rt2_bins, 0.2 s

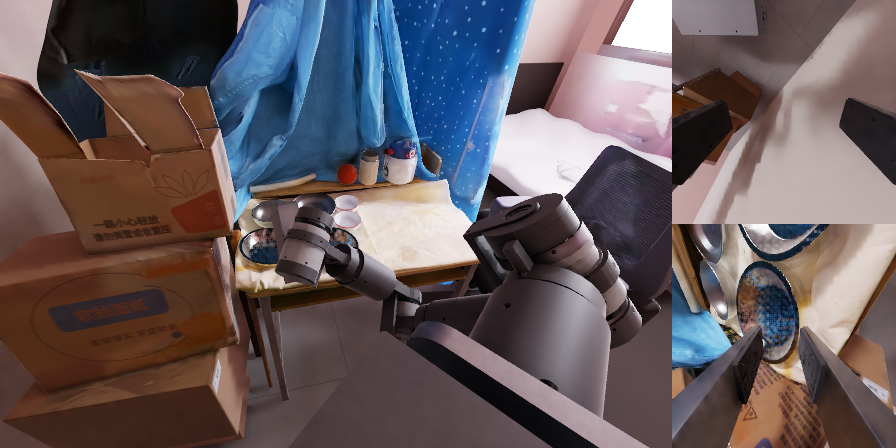R 547 -370 94, 61 -22 -76, -66 39 -64, 29. L 327 483 331, 26 -4 -96, -3 100 -5, 86. Base. Head -51 37. Camera 120 -57 591, 50 -61 -62, -76 -65 2

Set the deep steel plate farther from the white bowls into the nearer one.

0 132 131 115 132 129 130 171 128 128 128 128 128 128 0 128 128 128 128 128
